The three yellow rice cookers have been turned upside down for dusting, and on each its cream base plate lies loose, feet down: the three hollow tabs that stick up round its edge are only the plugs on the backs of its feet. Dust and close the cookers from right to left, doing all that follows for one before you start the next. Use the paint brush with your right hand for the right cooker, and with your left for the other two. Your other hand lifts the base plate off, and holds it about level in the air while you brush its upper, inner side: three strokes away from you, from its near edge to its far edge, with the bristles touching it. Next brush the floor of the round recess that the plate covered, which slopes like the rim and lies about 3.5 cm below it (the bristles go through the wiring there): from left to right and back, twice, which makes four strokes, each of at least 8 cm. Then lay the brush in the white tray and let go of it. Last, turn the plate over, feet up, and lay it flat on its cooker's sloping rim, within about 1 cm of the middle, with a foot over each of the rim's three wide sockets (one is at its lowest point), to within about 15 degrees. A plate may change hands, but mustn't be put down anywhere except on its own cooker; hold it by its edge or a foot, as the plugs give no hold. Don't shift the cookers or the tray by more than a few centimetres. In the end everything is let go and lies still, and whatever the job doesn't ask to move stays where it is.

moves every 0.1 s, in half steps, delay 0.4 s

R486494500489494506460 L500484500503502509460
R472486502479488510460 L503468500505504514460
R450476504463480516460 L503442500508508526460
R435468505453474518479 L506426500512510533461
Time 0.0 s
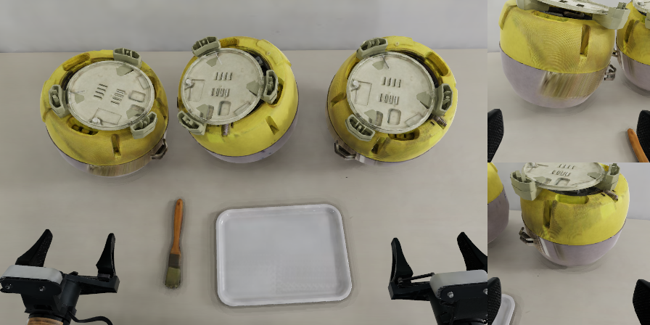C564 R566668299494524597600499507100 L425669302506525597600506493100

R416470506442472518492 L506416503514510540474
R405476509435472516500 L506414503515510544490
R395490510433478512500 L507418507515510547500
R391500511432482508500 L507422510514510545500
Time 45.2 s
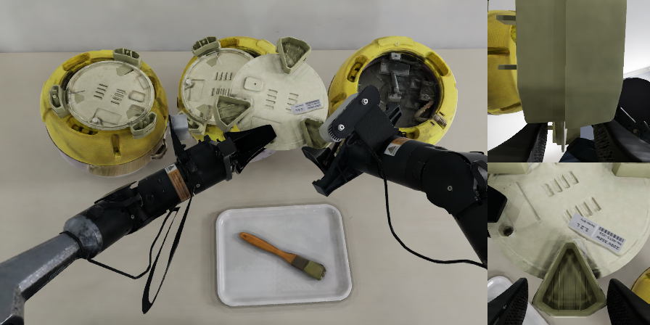C564 R522642332447562558570492571060 L505640331587500549515405472038

R500496500 L483504491
R499494501 L466504483
R504496504501502501490 L449514474496496504500
R510498504501504501490 L442524467491496506500
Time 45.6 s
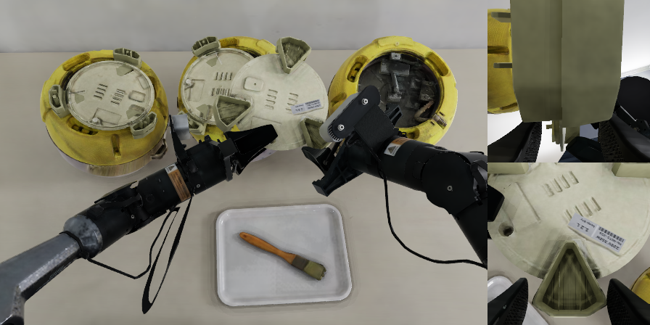C564 R522642332447562558570492571060 L505640331587500549516405472043

R530502513499516501490 L475556483474486517500
R548506520496528504490 L508586503459478526500
R566508525494538506490 L532616507443470536500
R576508526494542506490 L541626505436466540500
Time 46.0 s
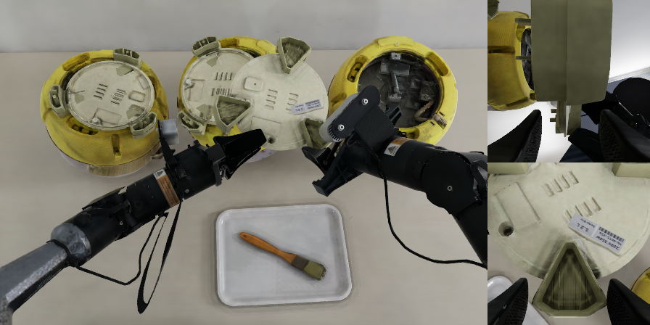C564 R522642332447562558570492571060 L501640329587501550517405473043

R582508527497544506490 L536630488429464541500
R585508527499544504490 L527630471424462543500
R590514529499546504490 L518626458416462543500
R594520531500546503490 L511624451410458540500
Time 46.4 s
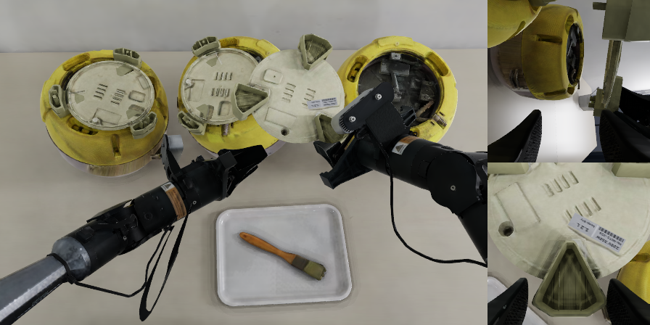C564 R529644335455564563579496561060 L501653328579525556533406496043

R599528530499546501490 L509626435403462541500
R599534530496546501490 L511628422398466544500
R589534525496540501490 L511612417405474540500
R577536522496534501490 L510594412415482536500
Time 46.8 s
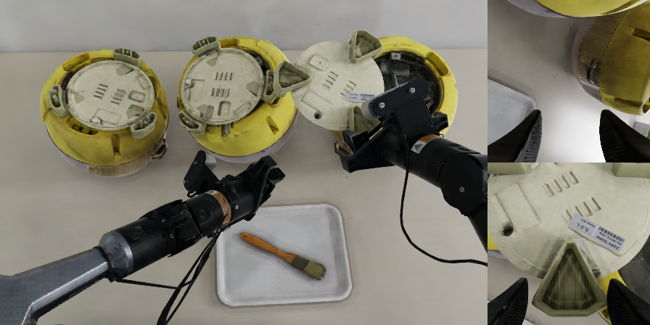C564 R542647339470565570592499540060 L507672324557565551550424541043

R562530518497526500490 L507570421432488527500
R551524515497522500490 L507552429442492523500
R532514510500514500490 L501530452464496515500
R518506504500508500490 L498514469480498508500
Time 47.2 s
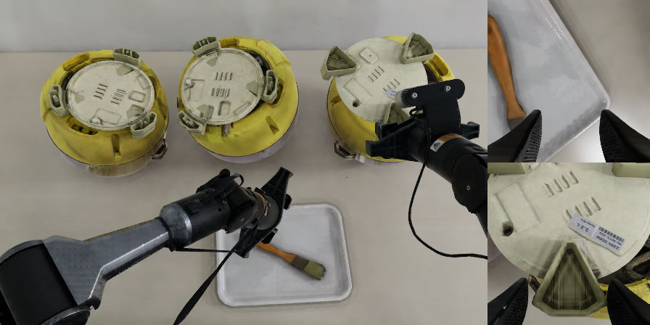C564 R557652344487567573599501516060 L510691314532593517550468581043

R510502504 L495506483490500504500
R507500504 L496504487493500504500
R506500503 L497504489494500503500
R506500503 L494506489494500503500
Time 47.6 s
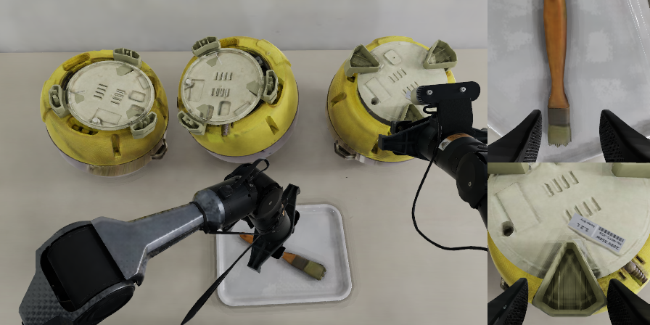C564 R564656345495569572600502505060 L512699306521597493548496588043

R506500503 L496504490
R503500503 L497504491
L497504494
L497504497
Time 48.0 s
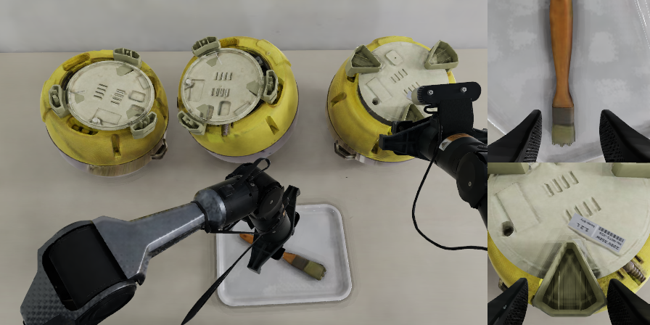C564 R564656345495569572600502505060 L511699305521597492548497588043

hold
hold
hold
R500514503
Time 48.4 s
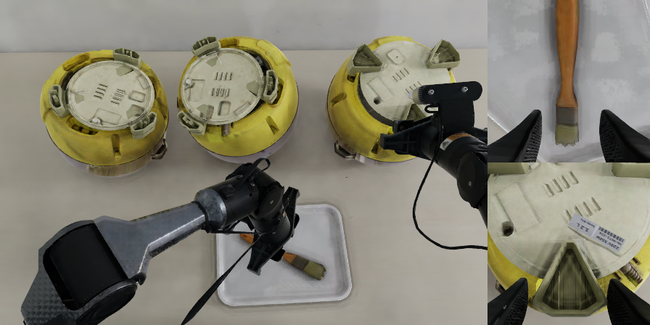C564 R565656346496569573600501505060 L511699305520597490548499588043

R501528507
R501536507
R501538507
R500530506
R500524506
R499512504
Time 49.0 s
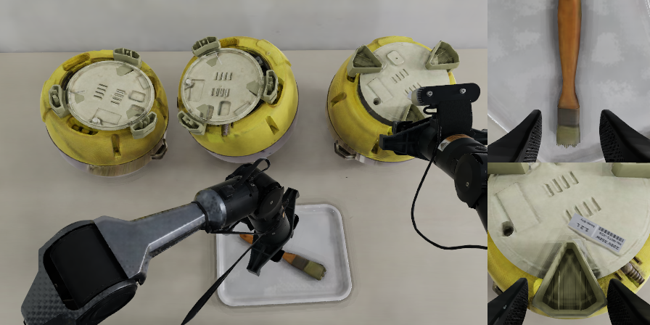C564 R565658346496569573600501504060 L511699304520597490548499588043

R499506501
hold
hold
hold
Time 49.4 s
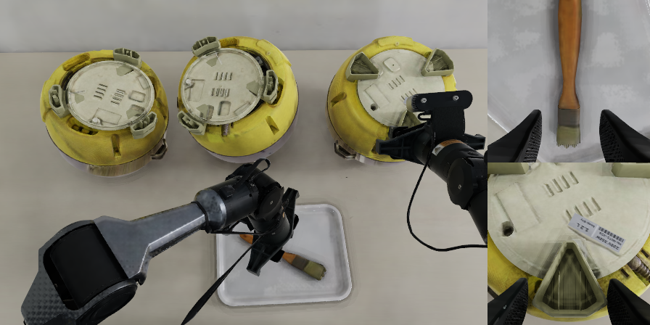C564 R565663347496569572600501504060 L511699304520597490548500588043

R499500499501500501517
R500500500501500501517
R500500500501500501513
R500502497
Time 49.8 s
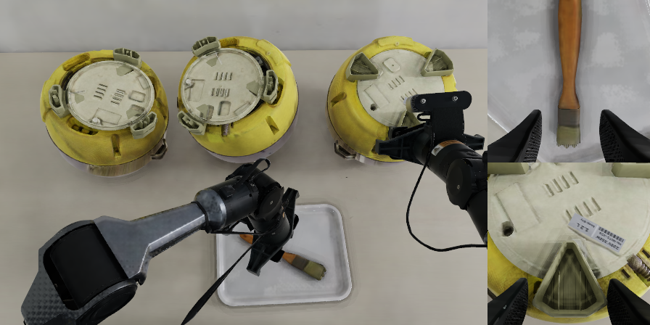C564 R565664348497569573600501504060 L511699304520597490548500588043

R499504496
R500504497
R502490487
R502476479
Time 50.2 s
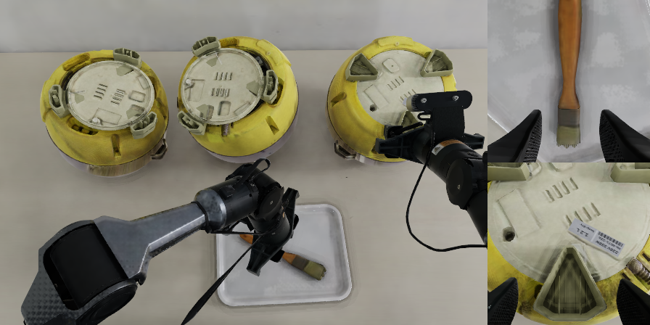C564 R565663348496567574600501504075 L511699304520597490548500588043

R500454466
R501438460
R465432478507504521500
R431432498516508540500
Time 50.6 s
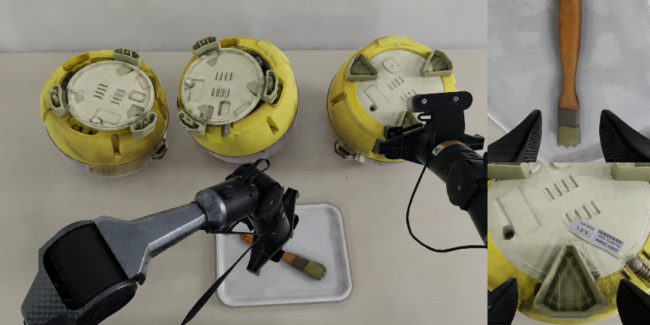C564 R565663347496568573600502504075 L511699304520597490548500588043

R389450521522514568500
R362462536526518587500 L499500499500498500500
R357474539521522596500
R361492538511522598500
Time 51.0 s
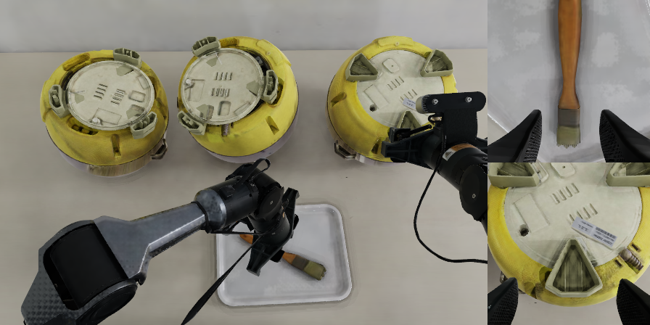C564 R563655342494567574600506503075 L511699304520597490548500588043

R381504530503520586500
R398510524500518575500
R421514516498516558500 L501496499500498500500
R435514510498514549500
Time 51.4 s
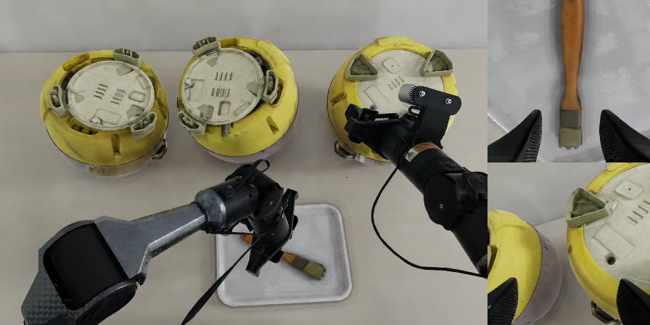C564 R542649347475549583587550497075 L510700304519598489548500588043

R460510505498508530500
R477506503498504516500
R489504500
R492504500
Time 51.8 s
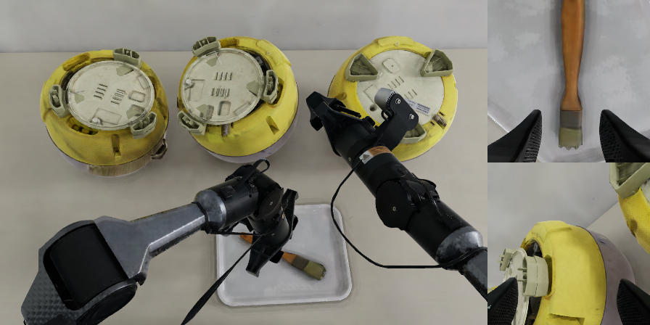C564 R526651351467537587559580489075 L511700304519598489548500588043

R492504500
R492504500
R493504498
R494500500
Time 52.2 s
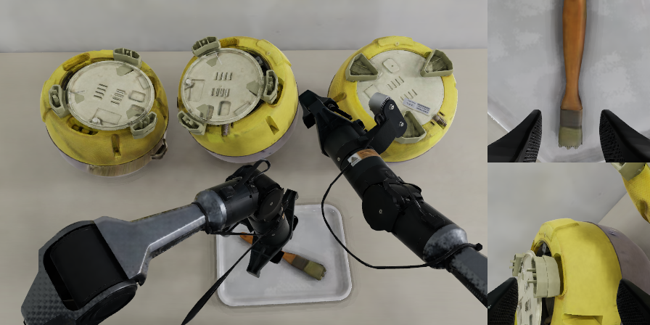C564 R523651352467534588551585486075 L511700304519598489547500588043

hold
hold
hold
hold
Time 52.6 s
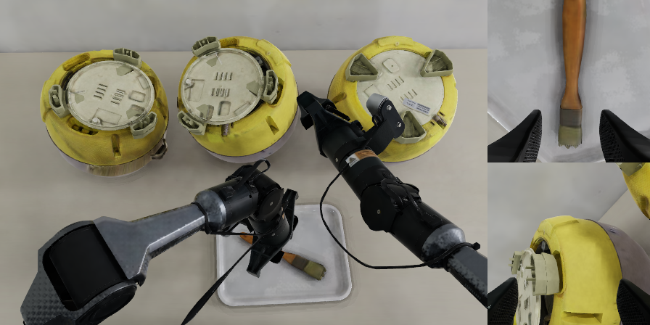C564 R523652352466535588551585486075 L511699304519598489547500588043

R500498500501500499460 L501520501
R500498500500500500460 L500538503
R501498501500500500467 L499556501
R500498500500500500486 L496568499
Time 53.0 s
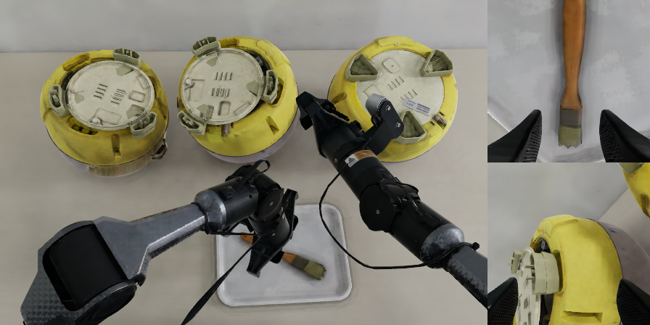C564 R522652352466535587551585486075 L511699304519598489547500588043

R500500500500500500495 L497564497
L497554497
L499536496
L496522496
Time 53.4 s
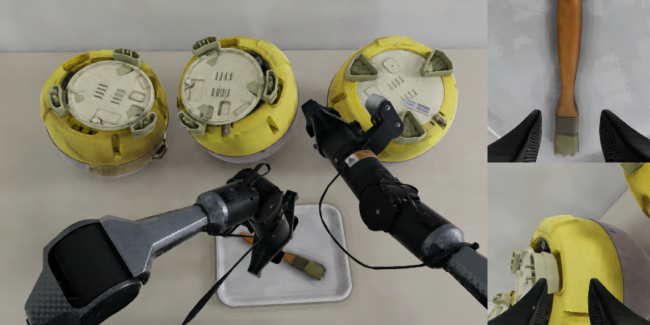C564 R522652352466535588551585486029 L511704304520598491547499588043

L496516496
L494514494
L494514494
L494514494
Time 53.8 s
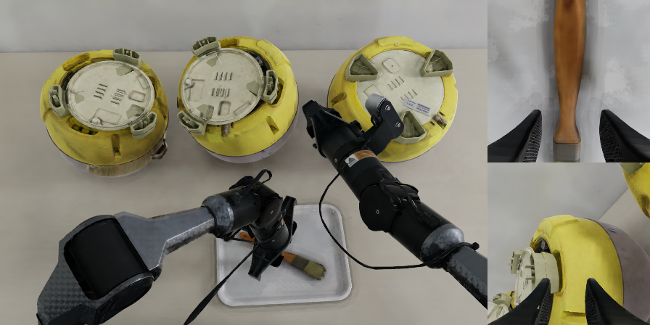C564 R522652352466535588551585486027 L511710305520598491547499589043

L496510496
L497506497
hold
hold
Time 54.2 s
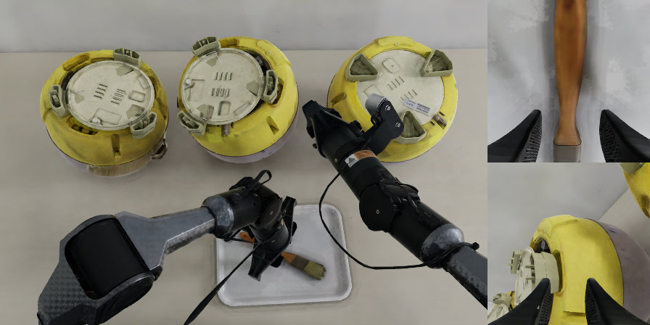C564 R522652352466535588551585486027 L511711304520598490547499588043

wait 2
L500506500500498500460
L500510500500498500460
L500508500500498500472
L500506500500500500486
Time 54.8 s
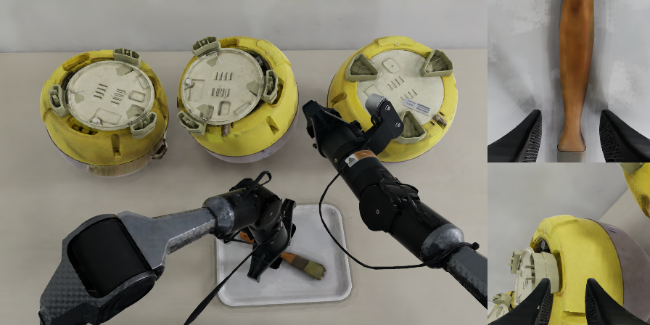C564 R522652352466535588551585486027 L511712304519598489547500588043

L500482500500500500486
L499456499500500500486
L499426499
L500398503
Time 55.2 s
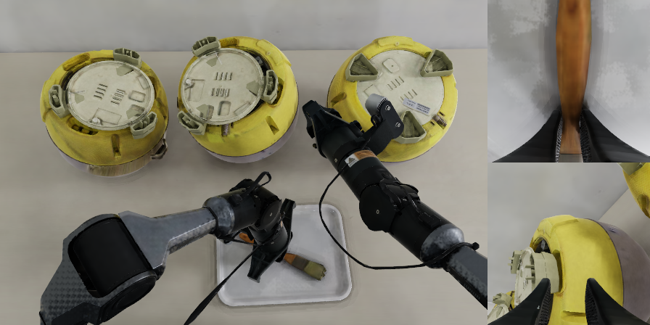C564 R522652352466535588551585486027 L511712304520598490547500588014

R501508504501502501500 L494368523523520495490
R503518506503506503500 L487350538541538493490
R504526507504508504500 L481336555564560491490
R506536506504510504500 L479332565579574493490
R504542501503510506500 L481328563586578494490
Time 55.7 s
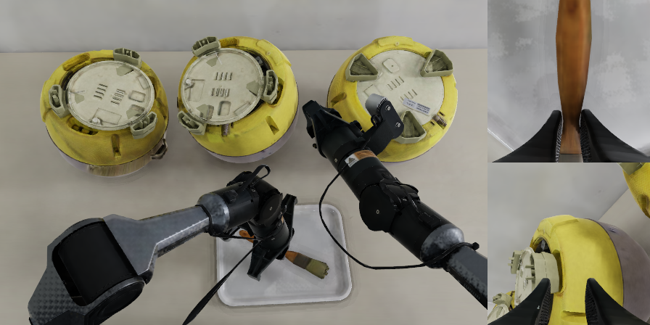C564 R522652352466535588551585486027 L511702303520597489547500588014

R503540497503510506500 L485324562591578496490
R499536493504510507500 L495318555591576493490
R494534489506510509500 L504312550592576491490
R487528484506508511500 L522310537586572486490
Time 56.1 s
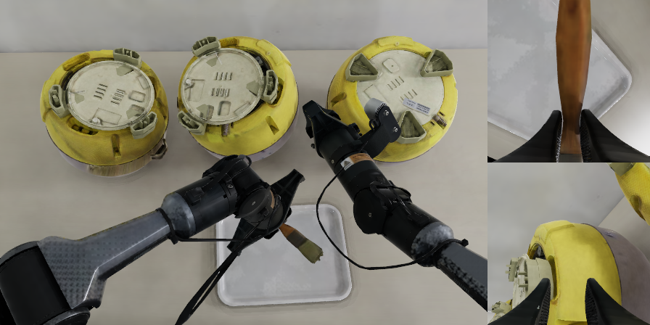C564 R523655353470531590548587486027 L508678311526596513571472564014

R482524479504506513500 L538308530579570478490
R469512474504502516500 L558312519573566468490
R458506471504500516500 L575316508567564463490
R447498474505496517500 L581322491567562463490
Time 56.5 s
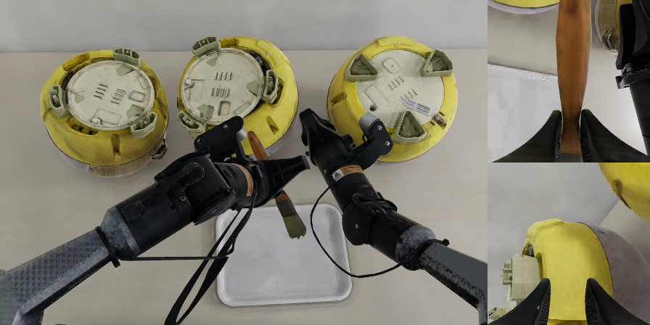C564 R521660352472527592544589487027 L507652318542581540587451509014

R441492479505494517500 L579328481570560466490
R437486484507492518500 L571346470575556474490
R432478488510490519500 L563358461579552478490
R438476491510490516500 L549378458575544483490
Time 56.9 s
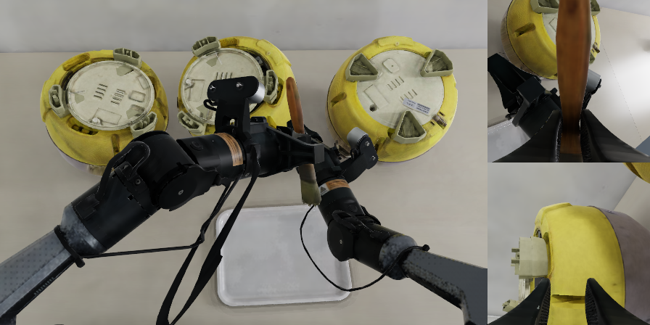C564 R516661349471522593538592490027 L515629321567560545575445462014

R445476492508490514500 L537394458571536484490
R453480492508492511500 L527414459558526488490
R460484494508492509500 L520428463550520488490
R476490495504496504500 L512448478530512490490
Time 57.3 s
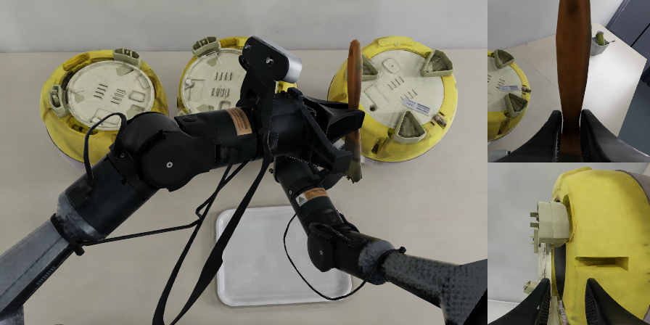C564 R504660346464515592528596495027 L529603317590529533543462418014

R489494497 L503464489516504493490
R496496499 L500474494506500494490
L500478497503500494490
L499478499503500494490
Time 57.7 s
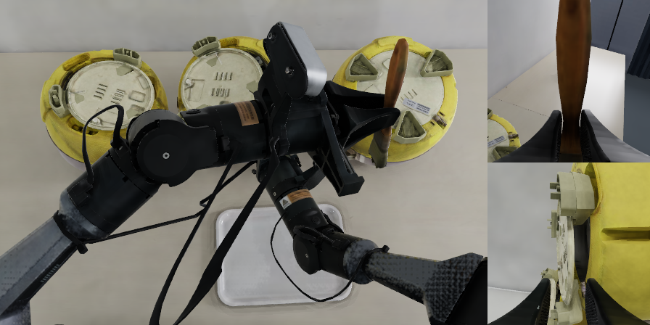C564 R497657345459509591523597500027 L534593311596516524526488404014

L497478500503498494490
L497482500
L497488500
L497492497
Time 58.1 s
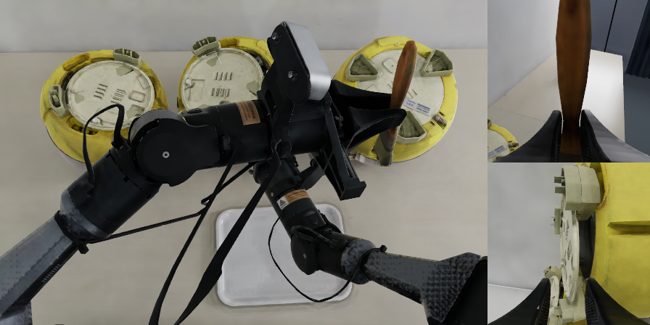C564 R496657344458509590522598501027 L534591310596514523525491403014

L497496497
L499496499
L499496499
L499496499
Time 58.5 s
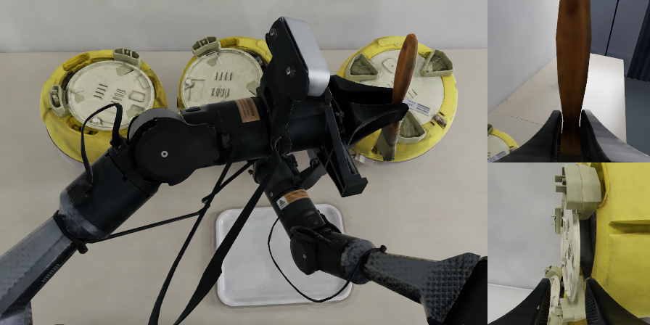C564 R495657344458509590522598501027 L534589311596512524525492404014

hold
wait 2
R493504515
R487510532
R485512539
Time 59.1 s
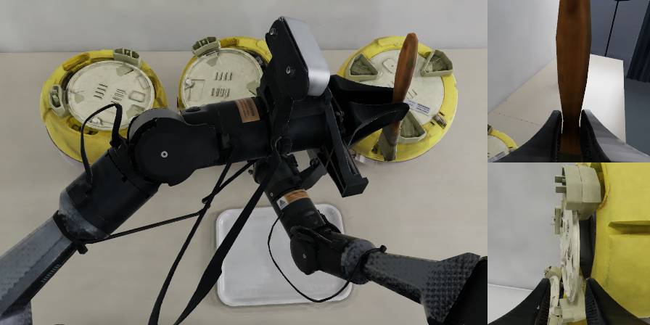C564 R495657344458509590522597501027 L534589310596512524525491404014

R487514538501500501500
R493510524
R497506514
R501500507
R503498506
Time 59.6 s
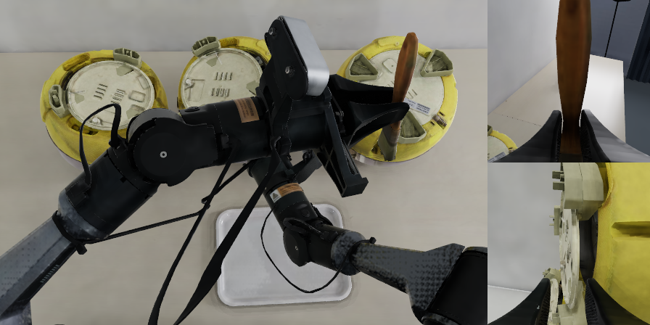C564 R493658348458508590522597502027 L534589310596512524525492404014

R504498504
R504498504
R504498504
hold
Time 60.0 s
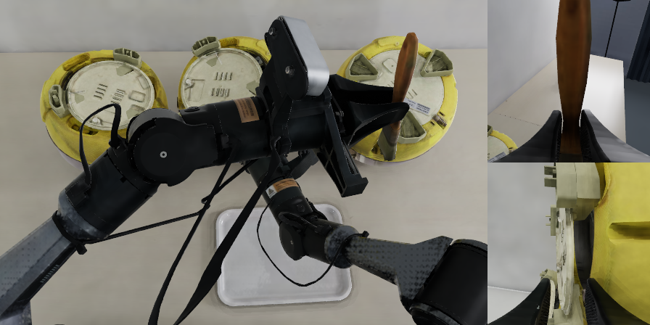C564 R492659350458508590522597502027 L534589310596512524525492404014

hold
hold
hold
R493500513
R485498528
